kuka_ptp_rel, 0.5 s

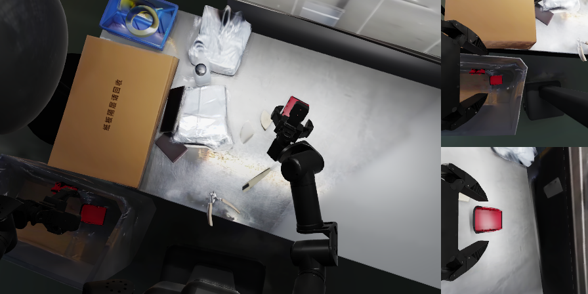R joints -47 -10 29 -67 -68 44 -58, 676 -175 62, 65 -20 -74, -30 -95 0, 94. L joints -23 125 -67 -114 16 -22 -37, 198 494 105, 3 -22 -97, -99 10 -6, 94. Camera 315 15 1502, 13 3 -99, 19 -98 -1

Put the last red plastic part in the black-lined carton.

R: PTP_REL {A1 -2.11, A2 0.84, A3 5.36, A4 10.38, A5 1.95, A6 -7.39, A7 6.78}
R: GRIP(90.2)
L: GRIP(94.4)
